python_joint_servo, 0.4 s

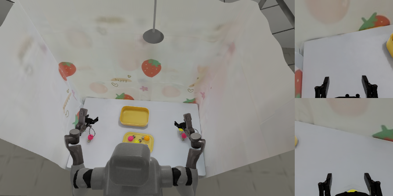R joints -16 18 27 -121 -2 51 43, 424 -347 109, 77 20 -60, 23 -97 -2, 70. L joints 9 20 -20 -118 4 55 -42, 464 339 120, 78 -21 -59, -27 -96 -2, 70. Camera -87 -48 1322, 51 -3 -86, -2 -100 2
right.servo_j([-0.286, 0.321, 0.471, -2.116, -0.037, 0.884, 0.748])
right.gripper.move(0.070)
left.servo_j([0.153, 0.344, -0.354, -2.067, 0.073, 0.953, -0.740])
left.gripper.move(0.070)

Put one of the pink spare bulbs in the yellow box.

right.servo_j([-0.644, 0.151, 0.712, -2.257, 0.005, 0.701, 0.793])
